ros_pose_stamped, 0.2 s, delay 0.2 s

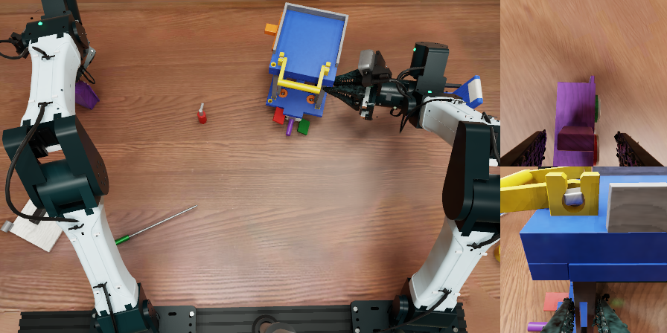R 447 -131 142, 26 95 -17, 96 -26 1, 12. L 511 427 107, 24 44 -86, 90 -44 2, 41. Camera 18 46 899, 33 -1 -95, -3 -100 0
right_pose: {position: {x: 0.4472, y: -0.1305, z: 0.1423}, orientation: {x: -0.606, y: -0.466, z: -0.514, w: 0.388}}
right_gripper: {position: 0.0119}
left_pose: {position: {x: 0.5112, y: 0.4273, z: 0.1068}, orientation: {x: -0.818, y: -0.513, z: -0.226, w: 0.129}}
left_gripper: {position: 0.0406}

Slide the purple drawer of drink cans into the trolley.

right_pose: {position: {x: 0.4471, y: -0.1305, z: 0.1424}, orientation: {x: -0.606, y: -0.466, z: -0.514, w: 0.388}}
right_gripper: {position: 0.0004}
left_pose: {position: {x: 0.5078, y: 0.4266, z: 0.0995}, orientation: {x: -0.824, y: -0.506, z: -0.220, w: 0.133}}
left_gripper: {position: 0.0358}
